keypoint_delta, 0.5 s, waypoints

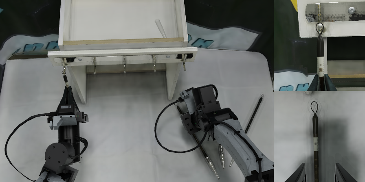R 182 1008 328, -16 93 32, 90 0 43, 35. L -191 795 339, -6 -25 97, 100 2 7, 7. Camera 1058, 0 92 39, 100 0 0

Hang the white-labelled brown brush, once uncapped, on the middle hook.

R492518506505500502495500498 L502505508489502500503502500
